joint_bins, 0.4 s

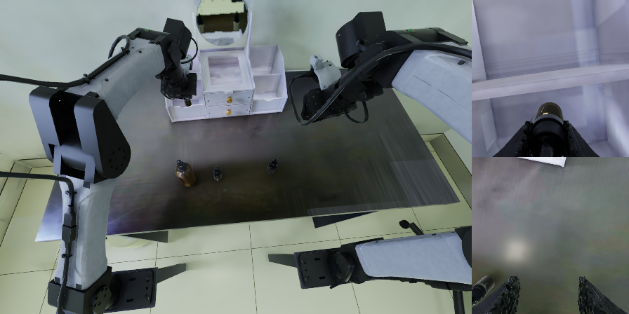R joints 4 92 80 -58 -3 -8, 363 -246 170, 34 7 -94, 21 -98 0, 44. L joints -19 143 132 -59 -5 -13, 539 104 71, 35 -4 -94, -11 -99 0, 23. Camera 55 1 568, 44 -8 -90, -9 -99 4

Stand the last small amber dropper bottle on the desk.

128 128 128 128 128 128 120 127 123 168 94 128 130 43
